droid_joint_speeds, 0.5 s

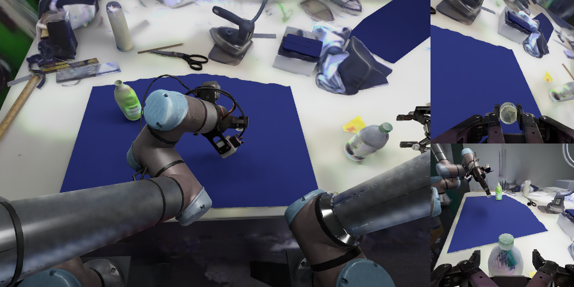R joints 21 -66 95 -61 -58 19, 390 -564 168, 23 85 -47, 96 -27 0, 87. L joints 35 -81 131 -183 -93 137, 421 -95 162, 33 -58 -74, -31 -81 50, 30. Camera 69 -2 745, 45 -3 -89, -3 -100 2

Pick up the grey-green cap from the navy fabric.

[0.00, 0.00, 0.00, 0.00, 0.00, 0.00, 0.00, -0.12, 0.17, -0.08, -0.88, -0.07, -0.75, 0.80]
